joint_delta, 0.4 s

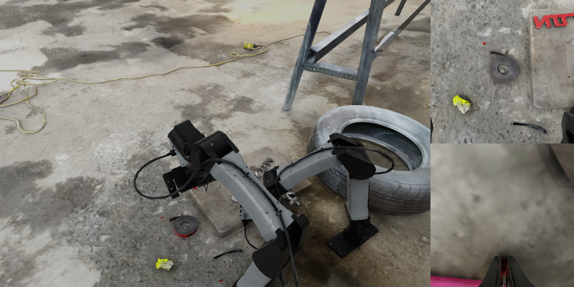R joints 54 106 65 -52 0 3, 180 18 10, -2 -4 -100, 78 -62 0, 7. L joints 12 77 101 -84 6 11, 277 268 309, 50 0 -86, -2 -100 -1, 98. Camera -250 505 916, 66 -41 -63, -53 -85 0

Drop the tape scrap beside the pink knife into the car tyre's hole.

R498471554451501498496 L500500500500500500501
